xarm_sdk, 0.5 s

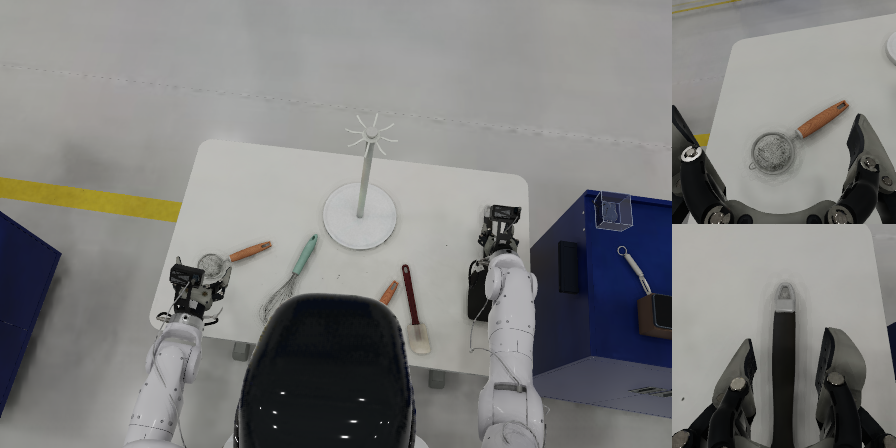R 644 -400 64, 84 -6 -54, -7 -100 0, 50. L 459 324 170, 98 -9 -18, -11 -98 -14, 115. Camera 78 -8 1292, 41 3 -91, 7 -100 0
right.set_servo_cartesian([643.7, -400.1, 64.0, 179.9, -57.1, -3.8])
right.set_gripper_position(374)
left.set_servo_cartesian([459.4, 323.6, 170.0, -140.6, -76.9, -45.3])
left.set_gripper_position(850)

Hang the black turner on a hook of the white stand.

right.set_servo_cartesian([638.9, -397.7, 59.8, 179.7, -53.0, -4.1])
right.set_gripper_position(369)
